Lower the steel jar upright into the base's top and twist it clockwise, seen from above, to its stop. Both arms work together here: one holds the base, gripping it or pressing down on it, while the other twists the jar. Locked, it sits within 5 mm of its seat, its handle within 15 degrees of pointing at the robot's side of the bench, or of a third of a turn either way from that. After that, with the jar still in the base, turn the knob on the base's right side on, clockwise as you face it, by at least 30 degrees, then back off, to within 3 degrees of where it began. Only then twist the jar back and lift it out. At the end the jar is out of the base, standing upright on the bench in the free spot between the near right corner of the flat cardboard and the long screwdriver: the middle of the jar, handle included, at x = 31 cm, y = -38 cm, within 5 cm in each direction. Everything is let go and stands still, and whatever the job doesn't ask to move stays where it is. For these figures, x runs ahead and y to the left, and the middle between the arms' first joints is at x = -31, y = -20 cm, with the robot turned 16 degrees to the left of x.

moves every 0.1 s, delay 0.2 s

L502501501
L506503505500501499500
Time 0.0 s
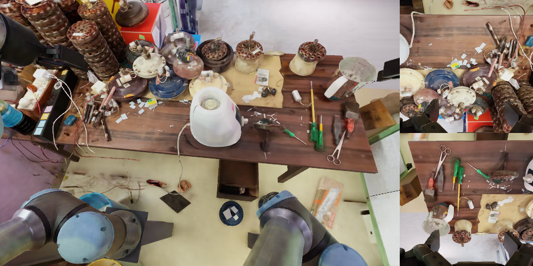C564 R597583322507586550401501512088 L412586342503589546401497511088

L513506512500503497500
L521511518501506496500
L528514523501507495500
L533518526501509494500
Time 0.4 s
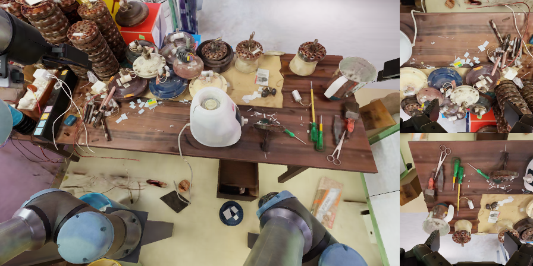C564 R597583322507586550401501512088 L416588346507588547401500515088

L538520530501510492500
L542524531503512492500
L545526532504512491500
L547528531504514491500
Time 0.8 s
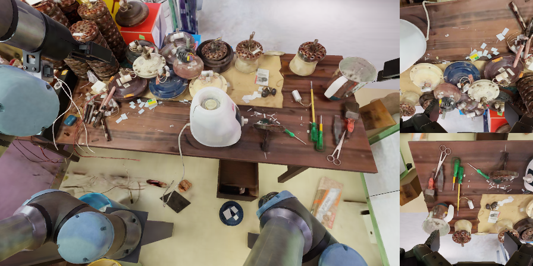C564 R597583322507586550401501512088 L429595357521586547404508527088

L547529530504515490500
L547530527505516489500
L546531523506517489500
L545532518508518489500
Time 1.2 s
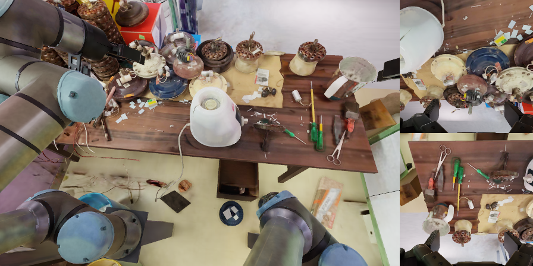C564 R597583322507586550401501512088 L447605368540579546413518545088

L542532512509518490500
L539532506509518489500
L535530500509518489500
L531529495510518489500
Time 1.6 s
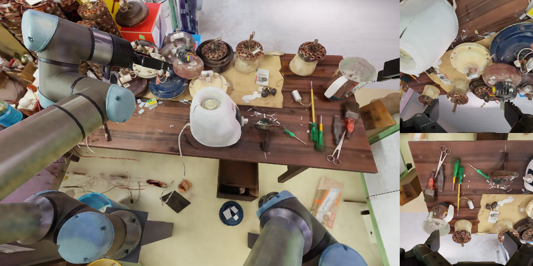C564 R597583322507586550401501512088 L463617373561567543428523566088

L528527489511517490500
L524526483511517491500
L520523478511517491500
L515521474512516491500
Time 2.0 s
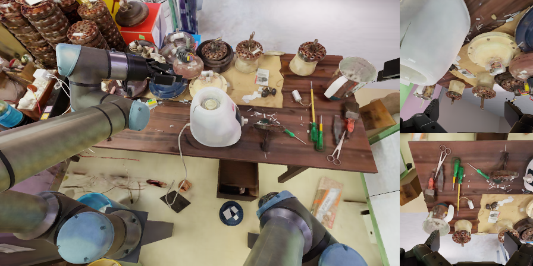C564 R597583322507586550401501512088 L474627370578552535448521583088

L512519472511515491500
L509517470511513492500
L506515470510513493500
L504513470510511494500
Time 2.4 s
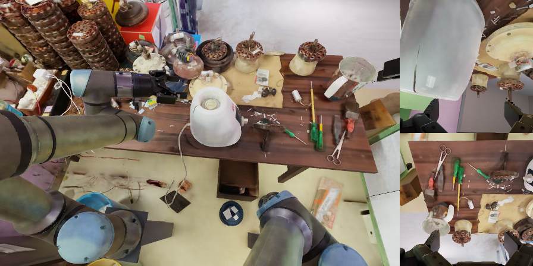C564 R597583322507586550401501512088 L479633360589538525468513594088

L502510472508510495500
L501508475507508495500
L500506479505507496500
L500505485504505497500
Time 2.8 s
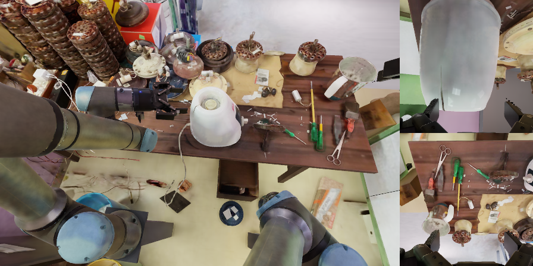C564 R597583322507586550401501512088 L480637349594529517481503598088

L500503491503503498500
L500502496
hold
hold
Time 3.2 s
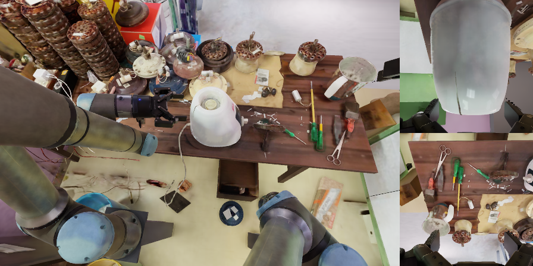C564 R597583322507586550401501512088 L480638345596526514486499599088

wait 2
R502500502
R509499506498500501500
R519498514496501502500
R529499522494501504500
R538502530493501505500
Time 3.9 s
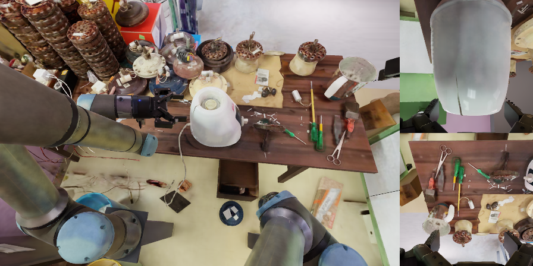C564 R600583324506587548401500512088 L480639345596526514486500599088

R546507537492501505500
R553513544490502505500
R557522550489502505500
R560532556488502506500
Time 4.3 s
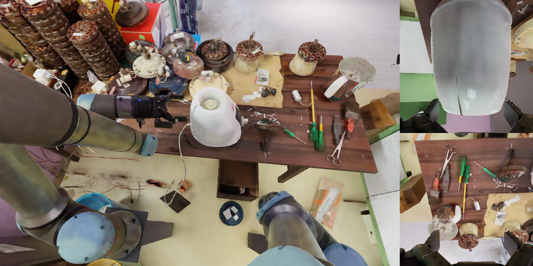C564 R616585337501592539401495514088 L480639345596526514486500599088

R559543558488501506500
R557553560488501505500
R553562559488501504500
R548568557488501504500
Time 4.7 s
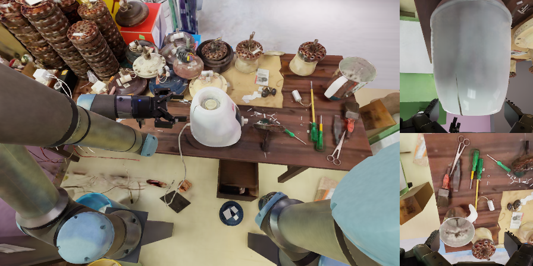C564 R638599357495597524402490517088 L480639345596526514486500599088

R542571552488501504500
R534571545489500504500
R527567538491500503500
R520559530493500502500
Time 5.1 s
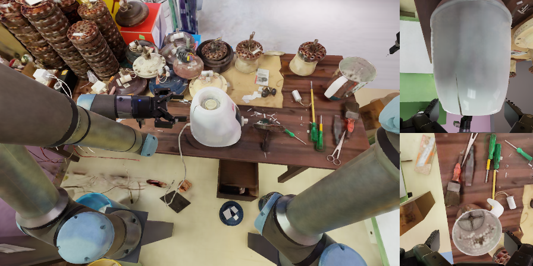C564 R654625377490599510403488520088 L480639345596526514486500599088

R514546522494500501500
R508529514496500500500
R503512507
R500503502
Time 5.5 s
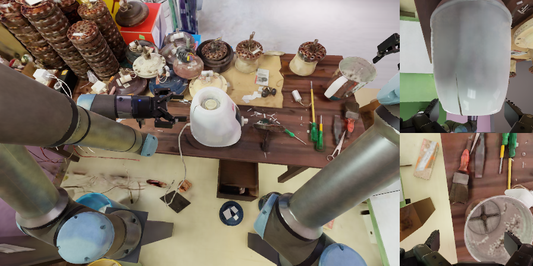C564 R660642386488599502403488521088 L480639345596526514486500599088

hold
hold
hold
R500506502500500500460 L501500501500500500460
R500511503500500500460 L502501501500500500460
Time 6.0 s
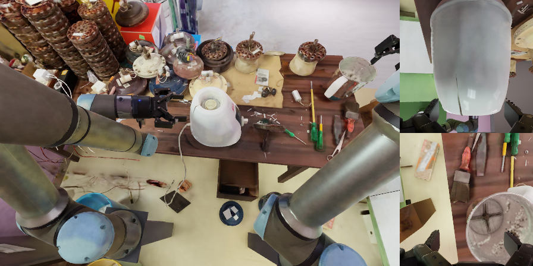C564 R660643386488599502403488521088 L480639345596526514486500599088

R500515503500500501460 L503501502500500500460
R500515503500499501460 L504501502500500501460
R500515502500499501472 L504501502500500501460
R501516501500500500479 L504500501500500500460
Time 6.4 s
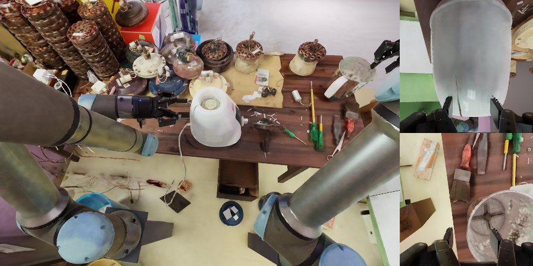C564 R660647387488599502403488521047 L481639345596526514486500599047

R500516500500500500494 L503500501500500500465
R500515500 L503500502500500500481
R500510500 L502501501500500500493
R500509500 L502499501
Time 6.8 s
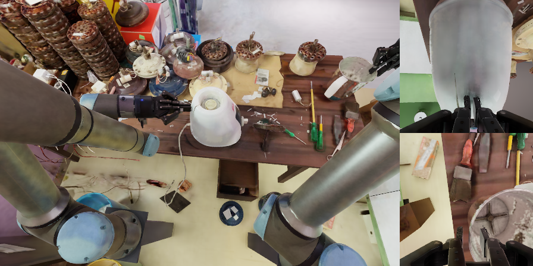C564 R660652387488599502403488520027 L482640346595526513486500599001

R500510500 L502500501
R500509500 L503500501
R500508500 L503501501
R500508500 L503501501
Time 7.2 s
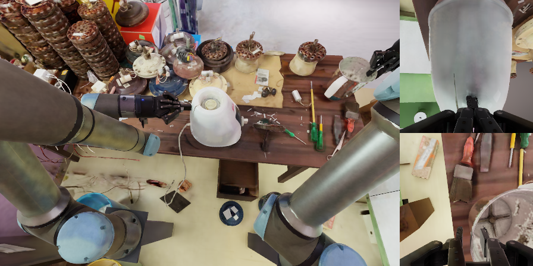C564 R660655387488599502403488520027 L482639346596526513486500599000

R500507500 L502500501
R500504500500500500486 L502500501
R499502500500500500486
R499501499500500500474 L502500501
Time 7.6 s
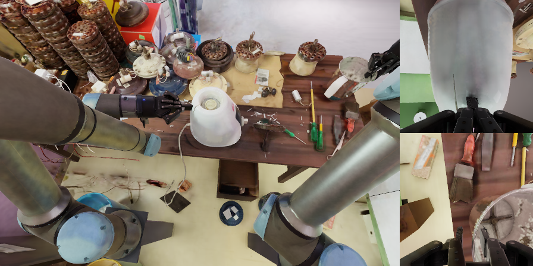C564 R660657387488599502403488520026 L483640346596526513486500599000

R500500500500500500487 L502500501
R500500500500500500488 L501501501
hold
L500502501
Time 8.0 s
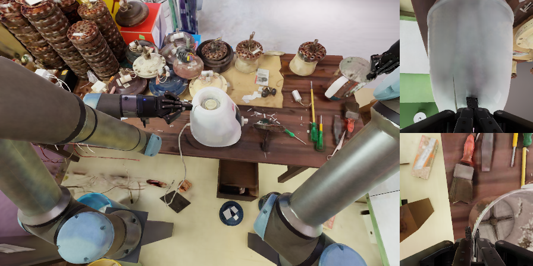C564 R660658387488599502403488520004 L483640346596526513486500599000

R500499500
R500498500 L500502500
R500496500 L500502500
R500494500
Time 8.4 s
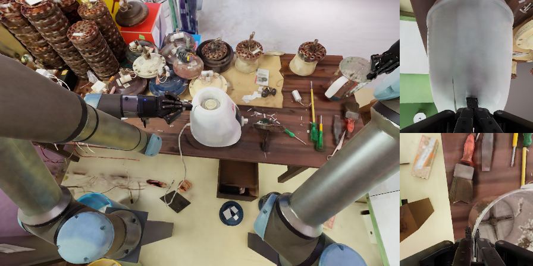C564 R660658387488599502403488520004 L483640346596526514486500599000

R500493500
R501494500
R501494501 L500501500
R501496501
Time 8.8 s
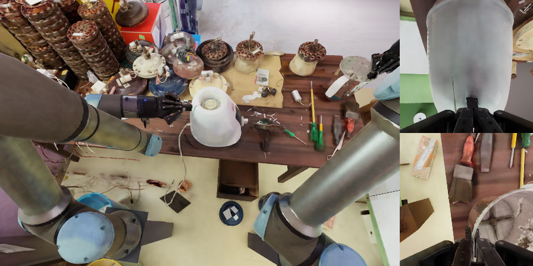C564 R660656387488599501403488520004 L483641346596526514486500599000

R500496500
R500496500 L500501500
R500495500
R500496500
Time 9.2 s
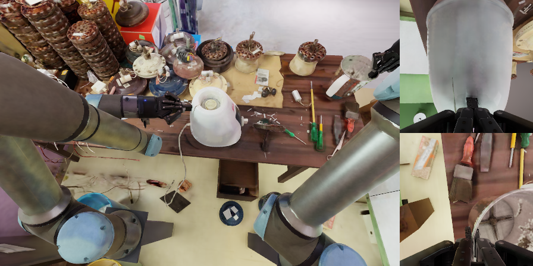C564 R660655387488599502403488520004 L483641346596526514486500599000

R500496500
R500495500 L500501500
R501495500
R501495501 L500502500
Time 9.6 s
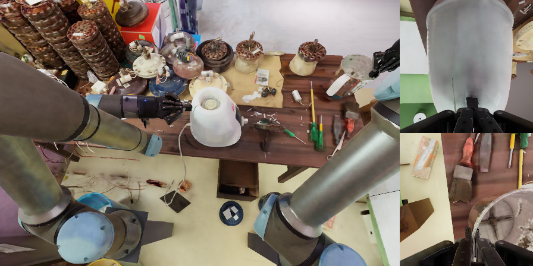C564 R660654387488599501403488520004 L483641346596526514486500599000

R501495501
R500495500 L500502500
R500496500 L500502500
R500497500 L500502500
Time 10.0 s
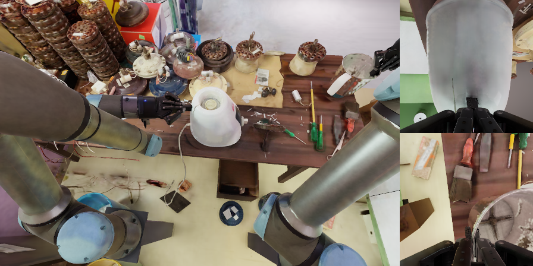C564 R660653387488599501403488520004 L483641346596526514486500599000

R500498500 L500502500
L500502500
L500502500
L500502500
L500502500
L500502500
L500502500
L500502500
L500502500
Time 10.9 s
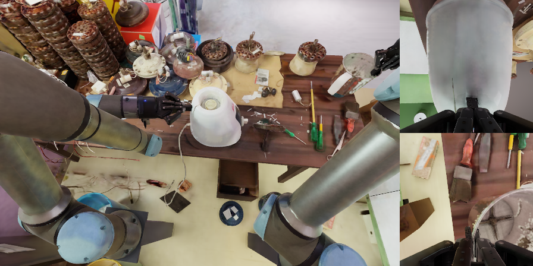C564 R660652387488599502403488520004 L483641346596526514486500599000

L500502500
L500502500
L500502500
L500502500
R489491501 L500502500
R458468503500502500497 L500502500
R414437502500504500497 L500502500
R375412493500507500497 L500502500
R410438492500505500497 L500502500
R400436479500505500497 L500502500
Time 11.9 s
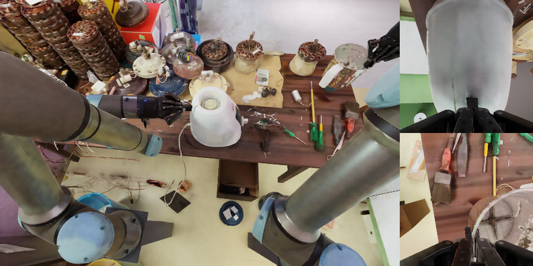C564 R634633387488599502404488525004 L483641346596526514486500599000

R384430462500505500497 L500502500
R398438465500504500496 L500502500
R410447457501505500496 L500502500
R413453448500505501496 L500502500
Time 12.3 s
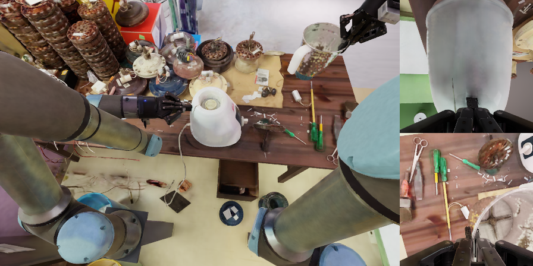C564 R594608376489599503406488531005 L483641346596526514486500599000

R398445434500506501496 L500502500
R439468455500504501496 L500502500
R473488479 L500502500
R493498495 L500502500
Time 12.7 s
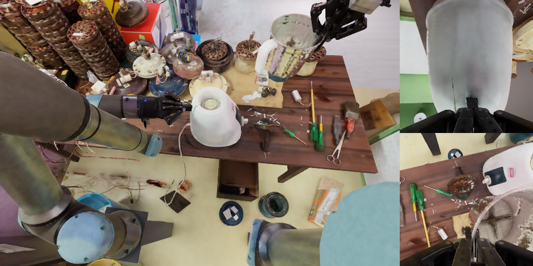C564 R566592358488599504408487537005 L483641346596526514486500599000

L500502500
L500502500
L500502500
L500502500
L500502500
L500502500
L500502500
L500502500
L500502500
L500502500
L500502500
L500502500
R493501499 L500502500
R473504497 L500502500
R447507492500502500496 L500502500
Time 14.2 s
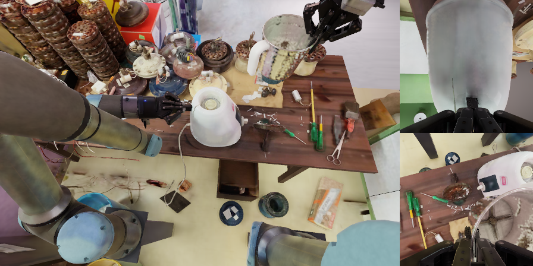C564 R564592356488599504408487537005 L483641346596526514486500599000

R424510485500503499496 L500502500
R412512478500504499496 L500502500
R410514472500504500496 L500502500
R419513468501504501496 L500502500
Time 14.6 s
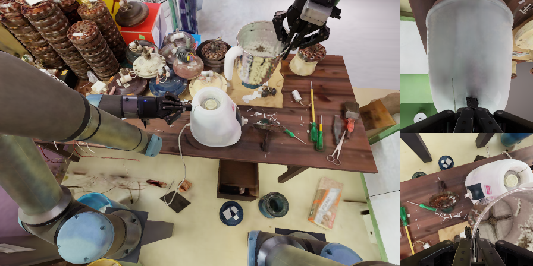C564 R539595352489599504409488540004 L483641346596526514486500599000

R435510469501503500496 L500502500
R458506478 L500502500
R482503490 L500502500
R497501498 L500502500
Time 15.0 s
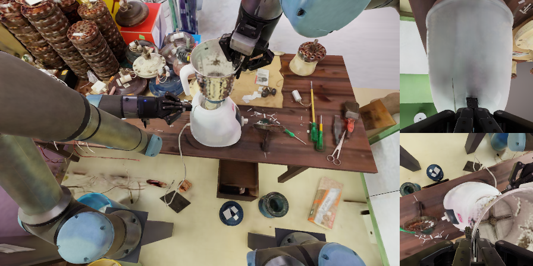C564 R514599341488599505411487543004 L483641346596526514486500599000

L500502500
L500502500
L500502500
L500502500
L500502500
L500502500
L500502500
L500502500
L500502500
L500502500
L500502500
L500502500
R501503500500501501496 L500502500
R501506500 L500502500
R501510500500502501496 L500502500
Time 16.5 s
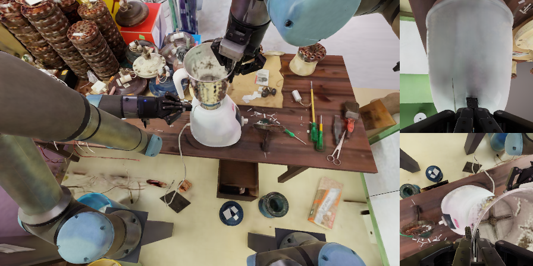C564 R513600341489599506411487544005 L483641346596526514486500599000

R500510500 L500502500
R500507500 L500502500
R499506500 L500502500
R499507500 L500502500
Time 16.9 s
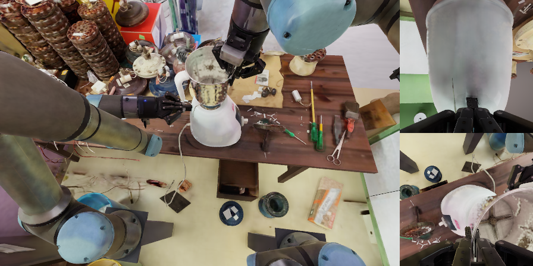C564 R513603341488599506412487545004 L483641346596526514486500599000

R499508500 L500502500
R500507500 L500502500
R500507500 L500502500
R500507500 L500502500
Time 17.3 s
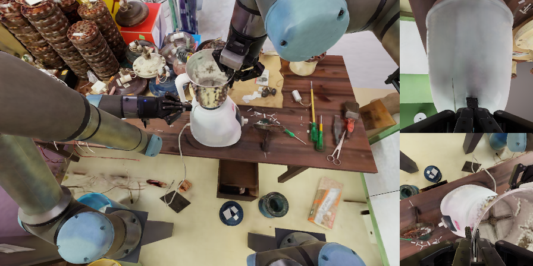C564 R513605341488599506412486545004 L483641346596526514486500599000

R499505500 L500502500
R499505500 L500502500
R499505500 L500502500
R499505500 L500502500
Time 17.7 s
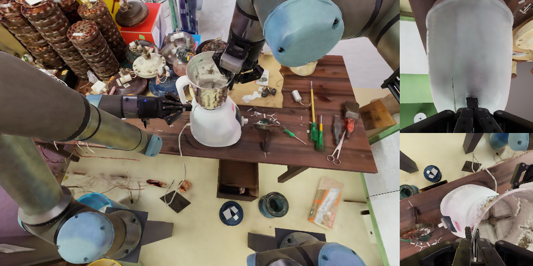C564 R514608341488599506412486545004 L483641346596526514486500599000

R499504500 L500502500
R499504499 L500502500
R499503499 L500502500
R499503500 L500502500
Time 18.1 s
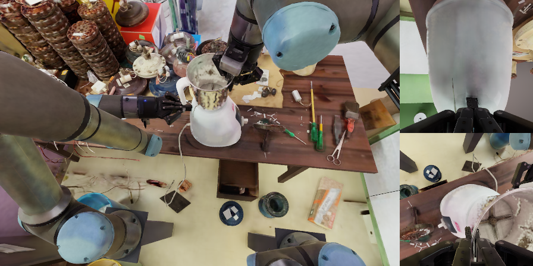C564 R514609341488599506412486545004 L483641346596526514486500599000

R499502500 L500502500
R499503500 L500502500
R499504500 L500502500
R499503500 L500502500
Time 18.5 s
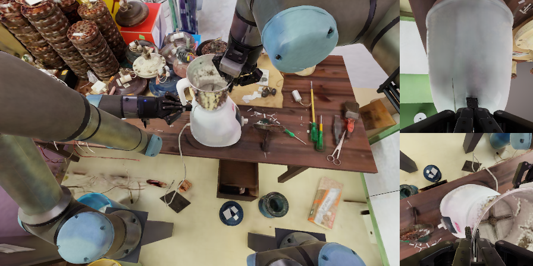C564 R514610341488599506412486545004 L483641346596526514486500599000

R499503500 L500502500
R499503500 L500502500
R499503500 L500502500
R499503500 L500502500
